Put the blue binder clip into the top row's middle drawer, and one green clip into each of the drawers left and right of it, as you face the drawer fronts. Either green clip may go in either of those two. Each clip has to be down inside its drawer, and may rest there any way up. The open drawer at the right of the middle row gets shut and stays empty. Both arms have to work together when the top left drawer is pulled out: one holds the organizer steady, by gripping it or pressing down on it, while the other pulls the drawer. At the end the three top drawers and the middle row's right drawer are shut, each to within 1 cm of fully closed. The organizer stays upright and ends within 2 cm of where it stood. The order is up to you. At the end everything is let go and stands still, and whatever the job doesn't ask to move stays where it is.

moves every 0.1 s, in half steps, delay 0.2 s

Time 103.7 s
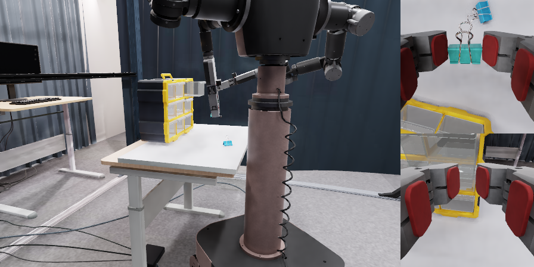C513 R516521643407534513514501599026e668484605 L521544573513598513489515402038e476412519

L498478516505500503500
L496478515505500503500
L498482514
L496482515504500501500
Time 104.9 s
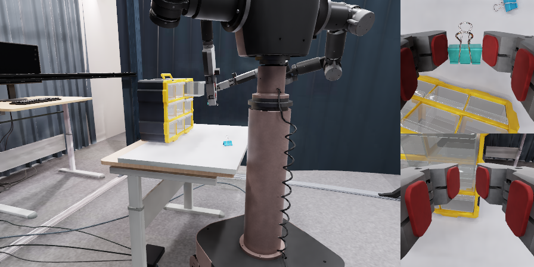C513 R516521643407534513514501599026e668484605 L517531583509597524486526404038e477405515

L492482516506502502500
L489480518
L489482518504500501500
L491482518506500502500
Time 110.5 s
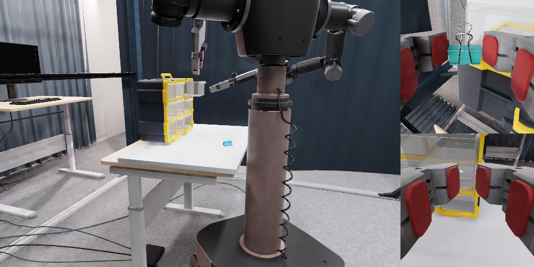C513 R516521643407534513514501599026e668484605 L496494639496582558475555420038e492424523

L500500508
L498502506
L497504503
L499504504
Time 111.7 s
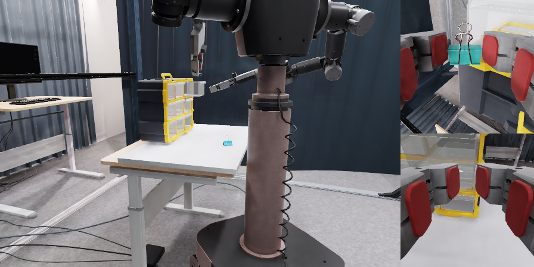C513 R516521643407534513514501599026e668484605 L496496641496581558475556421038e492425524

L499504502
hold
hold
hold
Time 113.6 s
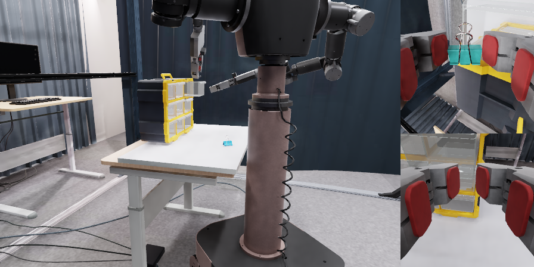C513 R516521643407534513514501599026e668484605 L495500641496582558475555420038e492427524

L500524500
L500518500
L500512500
L500510500
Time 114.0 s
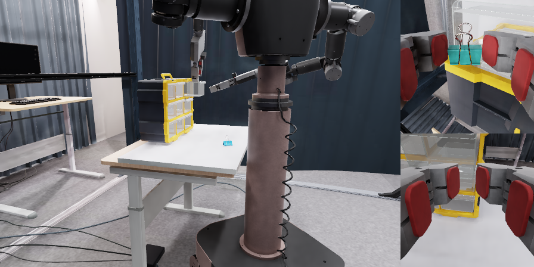C513 R516521643407534513514501599026e668484605 L496505641496582557474554420038e493429525

L502510501496500501500
L502512501
L499512502
L499510502
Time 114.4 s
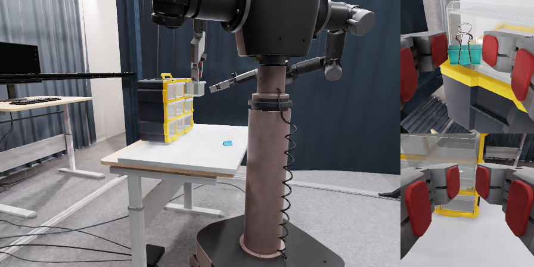C513 R516521643407534513514501599026e668484605 L496508641496582556474554420038e493430525

L500508500
L500508500
L499508502
L501506502
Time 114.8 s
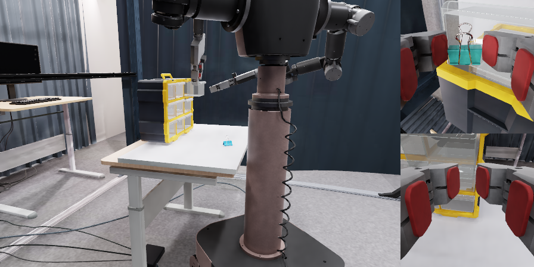C513 R516521643407534513514501599026e668484605 L495510641495583556474553419038e493431525

hold
L500496500498500499515
L500494500498500499515
L499496502
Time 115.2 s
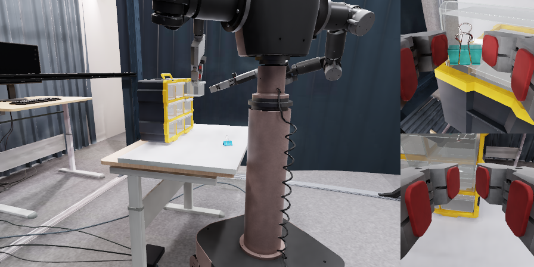C513 R516521643407534513514501599026e668484605 L496510641496583556474553419049e493432525

hold
L500488500
L501476498
L501470498500500500500
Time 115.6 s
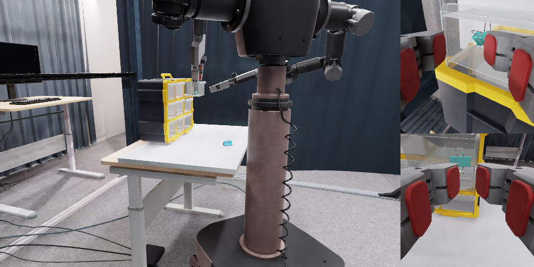C513 R516521643407534513514501599026e668484605 L496509641496583556474553420050e493431525

L500470500
L500482500
L500482500500500500500
L501474498
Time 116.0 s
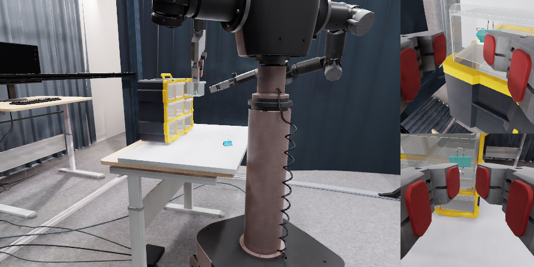C513 R516521643407534513514501599026e668484605 L496504640496583556474553420051e493428525

L501472498502500501500
L500472500
L500482500
L500492500
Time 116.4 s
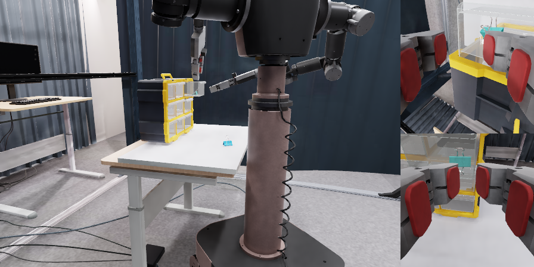C513 R516521643407534513514501599026e668484605 L496499640496582557474554420051e493426524

Le494490498
hold
hold
hold
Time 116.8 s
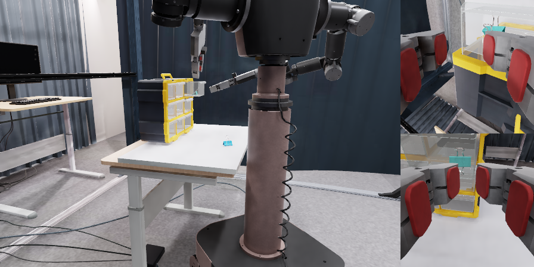C513 R516521643407534513514501599026e668484605 L496498640496582557474554420051e492424524

L501500488500502500522
L502500476498504499522
L503500472500506500505
L497496472501506502500e437422471
L495498472499506502500
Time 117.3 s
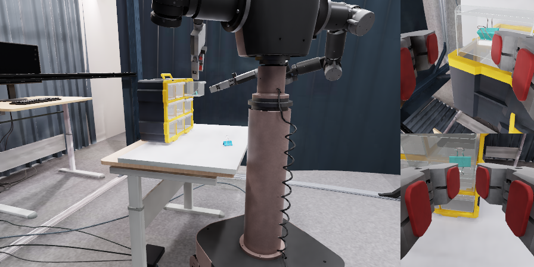C513 R516521643407534513514501599026e668484605 L498498636498583556472553420070e487419522

L500498477498504499500
L500498475498504501500
L503498474498506501500
L501498473498506501500
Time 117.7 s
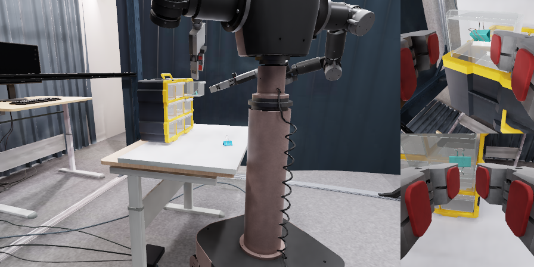C513 R516521643407534513514501599026e668484605 L497498630499584555468552421071e479409518

L501498480
R492500492 L501500480498504501500
R482500483 L501500473498506501500
R481500478 L501500471498506501500
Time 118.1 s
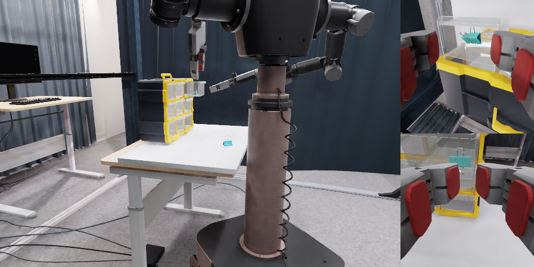C513 R516522642407535513514501599026e667484605 L497498626500584554465550421072e476404515

R481498478 L501498473498506501500
R480500480 L503498474498506501500
R482500481e488506497 L503498474498506501500
R484500481e488506497 L502500476
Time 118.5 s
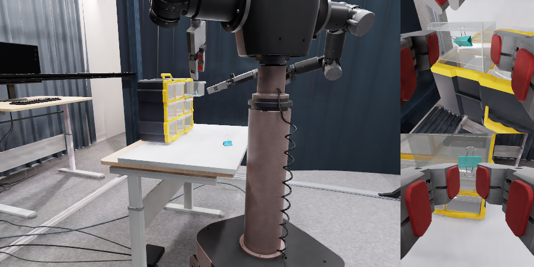C513 R512522637407535513514502599026e665484606 L498498619502586552461548422072e473401512

R479498493 L502502476498506501500
R473500501 L503504474498508501500
R472500505 L505504474498506501500
R474498506 L505504474498506501500
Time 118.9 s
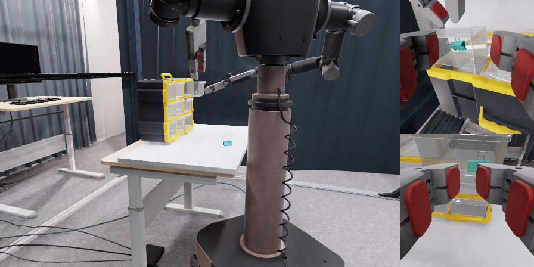C513 R507522636407535513514502599026e661484606 L498499613503586550457546423072e471398509

R472498505 L505504474498506501500
R472498505 L503504474498508501500
R479498503 L505504481498506501500
R478498505 L505506481498506501500
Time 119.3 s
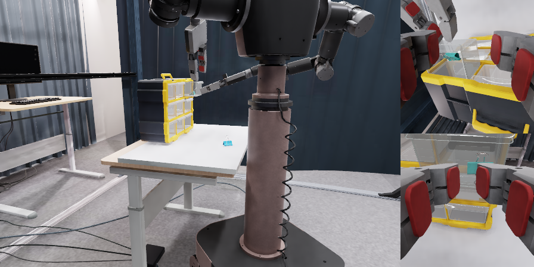C513 R501522637407535513514502599026e655484606 L499500608505587548452544424072e468397507

R475498508 L508510477496508501500
R473498508e470508488 L508510477496506501500
R474498506e468508488 L510512478498508501500
R471498507 L509514480498508501500
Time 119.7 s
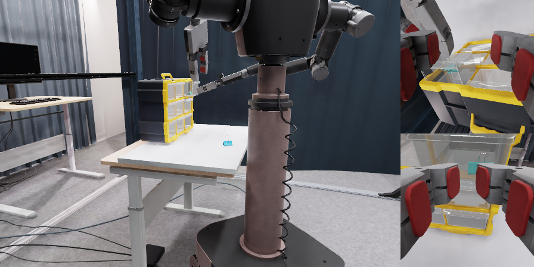C513 R496522638407535513514501599026e649484605 L501501604506589546448542426072e467396506

R471498507 L511514482496508501500
R474498506 L511516480496508501500
R473498508 L511516482498508501500
R480498505 L511518482497508503500
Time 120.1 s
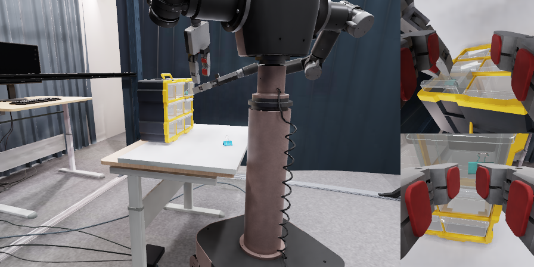C513 R491522639407535513514502599026e642485603 L503504599508590543443540428072e466396506

R487498501 L512520485495508503500
R491500502 L514520485496510501500
R491500504 L514520485496508501500
R504498499495502503500 L510520484495508503500
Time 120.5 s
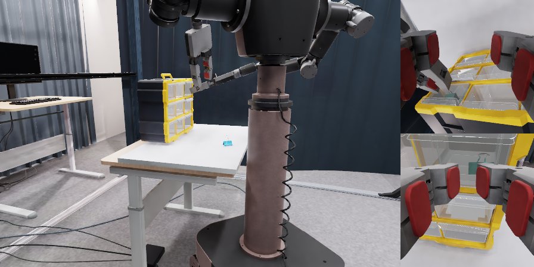C513 R488522640407535513514502599026e639485602 L505508596509591540437537431072e465397507

R520496493492502506500 L512520485498508501500
R524500494491502504500 L514520485498508501500
R524502494491502504500e531506506 L512520487495508503500
R524500494493500504500 L512520487496508501500
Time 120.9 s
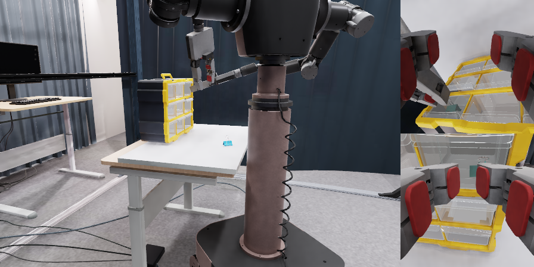C513 R490521639406533512515507599026e641486601 L508512592511592537433534434072e465399508

R527502492491500504500 L514520485496510501500
R527502492491502504500 L514520487498510501500
R516500496 L508514492
R507498498486502507528 L507512489498504501500
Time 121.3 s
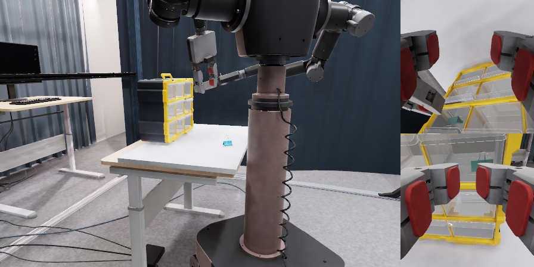C513 R495520638405530511515514598026e646489601 L511516590512593534428532439072e466401510

R506494500472506513528 L512518487495506503500
R506498500479504509507 L508512492
R505498497481504510500 L508512492498506501500
R506494500472506513500 L512518487498508501500
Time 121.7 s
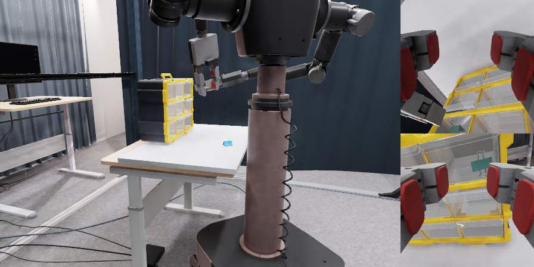C513 R497520638404526509517528595054e648492597 L513519588512594531425529440072e467402511

R504498499481504508500 L508514492
R506496500481504510500 L508512492498506501500
R509494498469504515500 L512518487496508501500
R504498499481504508500 L508512492
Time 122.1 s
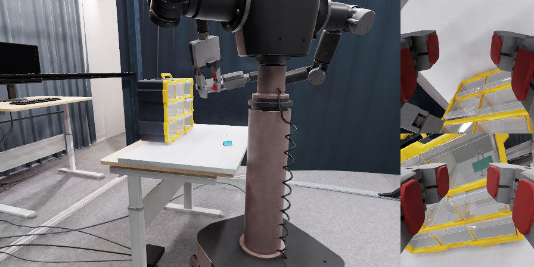C513 R498518638402519509517545588054e648496594 L515522585513595529422528444072e467403512

R504496499481504508500 L508512492498504501500
R507494498472506513500 L512518487498508501500
R504498499481504510500 L509514490498506501500
R505498497481502510500 L506512491498506501500
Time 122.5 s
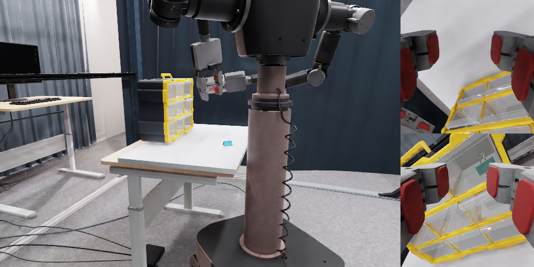C513 R499517638401512510515561577054e647498589 L517525583513595527420526447072e468405514

R509494498470506513500 L511518488496508501500
R504498499479504509500 L508512492
R504498499481504510500 L509512490498504501500e512500503
R508494500472506513500 L512518487498508501500
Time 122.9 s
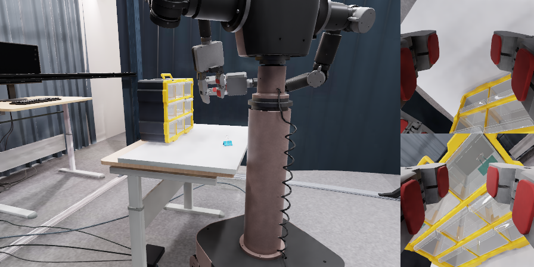C513 R501517637401507510512575565054e647501585 L518528581514596524417524450072e469407515

R505498497481504510500 L506514491
R505498497481504510500 L506512491498504501500
R507494498472504513500e504510485 L512518487497506503500
R504496499481502508500e506506493 L508514492
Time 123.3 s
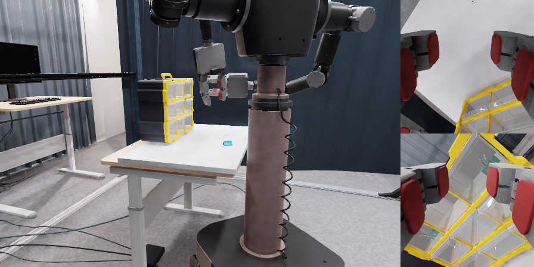C513 R502515637401500513507585552054e646503581 L520531579514597521415522453072e471408516

R505496497481504510500 L506512491498506501500
R509494498471506515500 L512518487496508501500
R505498497481504508500 L509512490
R504498499481504508500 L509512490498506501500
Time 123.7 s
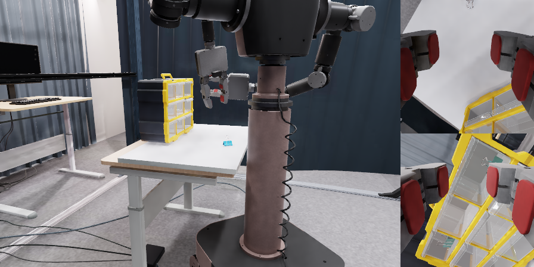C513 R503514636402493517500594535054e646505577 L523535577513597519412520457072e473410518

R507494498469504515500 L511518488498508501500
R505498497479504509500 L508512492
R505498497481504508500 L507512489498506501500
R507492498472504513500 L512518487496508501500
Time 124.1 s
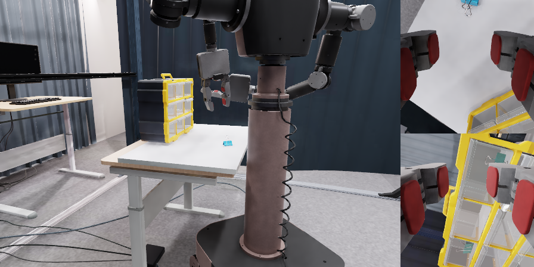C513 R504513636403490521494598520054e645507572 L524537575513598517410519460072e474412519

R504496499481504510500 L508512492
R491498494493502502500 L508514492498504501500
R478496488496500501500 L511520488497508503500
R474494487497500503500 L514520485496510501500
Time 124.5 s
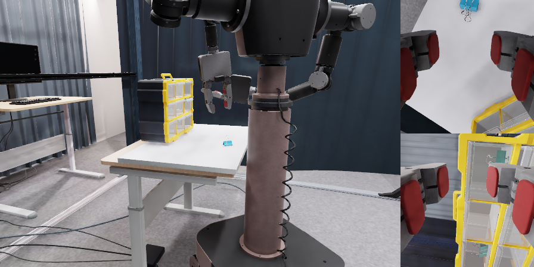C513 R505512636404487526489599506054e643508568 L526540573513598514408518464072e475414520

R476494490 L512520485496508501500
R476494490496502501500 L512522485498508501500
R476494490495502503500 L514522485498508501500
R476490490e487496501 L512520485495508503500
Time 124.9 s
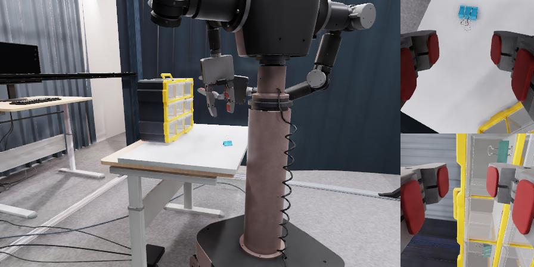C513 R499511633405487527487599503054e640507566 L529545570513599511406515469072e478417522

R478494490496500501500e493498502 L511518488495508503500
R481496485 L511520490498506501500
R482498483 L510524492
R480496480 L508526492498504501500
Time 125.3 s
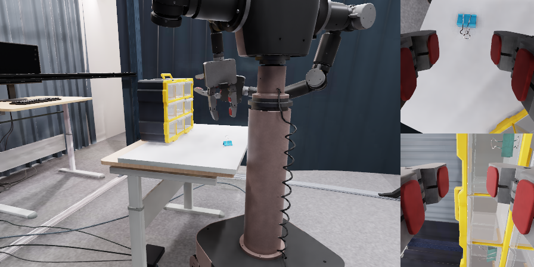C513 R495510631405486527486599501054e637507565 L531549567512599507404513474072e481421523

R480496480500498500500 L509526490498506501500e502530509
R484498483 L508522492498504499500e498528508
R487498480 L508522494
R490498475500498500500 L506526500
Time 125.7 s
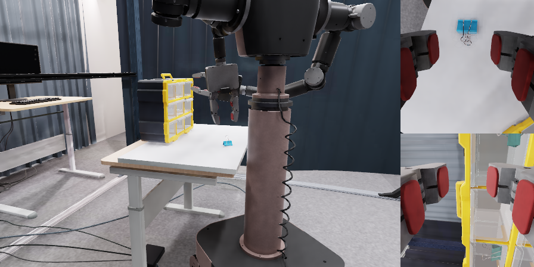C513 R491510627405486526486599501054e635507563 L533554565511599506403512478072e482425525

R492500475e504502499 L504526501
R491500479500498500500 L502524499
R493500480 L502520499499502502500
R494500482499498502500 L502518499
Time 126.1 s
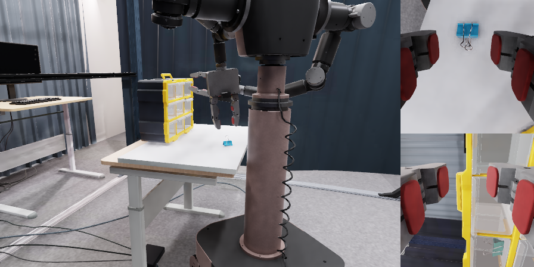C513 R488509622404486525486599501054e634507561 L534560565511599505403512478072e483429525

R495502486 L504516499e495524505
R495500488 L501508498e489522503
R495498486 L502502499
R495500486500498500500
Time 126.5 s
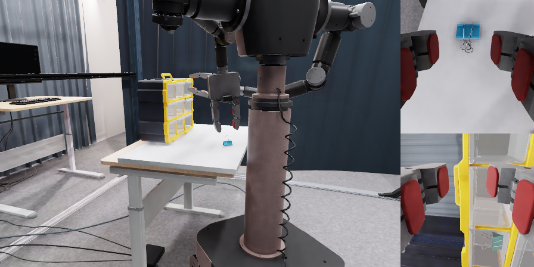C513 R488510619404486524485599501054e634507560 L535563565511599505403512479072e484432526

R497500489e505502505
R496500491
R497500489
R498500491
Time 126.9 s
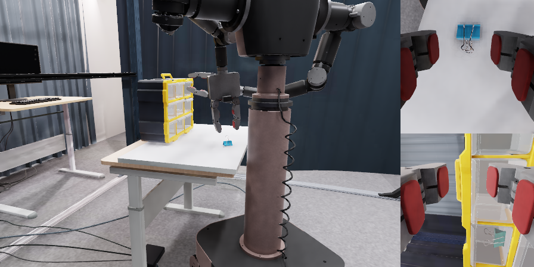C513 R486509616404485523485599501054e634507559 L535563566511599505403512479072e483434526

R498500493 Le491512502
R498500493 Le489514501
R498502493500498500500
R497500495e506502510
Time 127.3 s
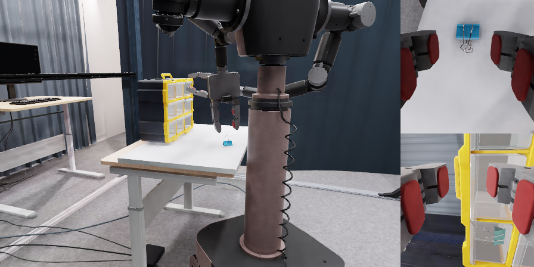C513 R486510615404486523485599500054e634507559 L535563565511599505403512479072e482434526

R497500495
R500500494
R499500496
R499500496
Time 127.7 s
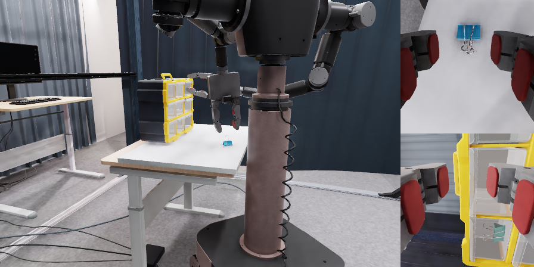C513 R486509613404486523485599500054e635508559 L535563565511599505403512479072e482435526

R499500496
R499500496 Le491512502
R497500495 Le489514501
R497500495
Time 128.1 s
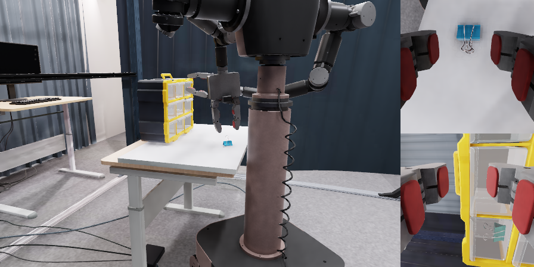C513 R486510613404486523485599500054e635508559 L534563566510599505403511479072e482435526

R499500496e506502508
R499500496e506502510
hold
hold
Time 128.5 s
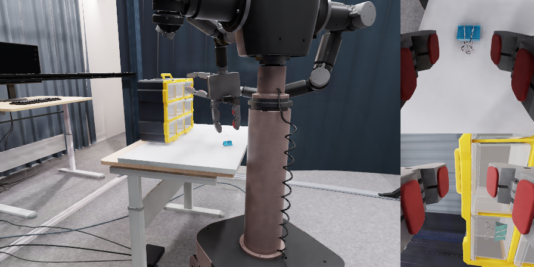C513 R485509611404486523485599500054e635508559 L535563565511599505403512479072e481437526

hold
hold
hold
R488500505501498498500 L501512498498498499489
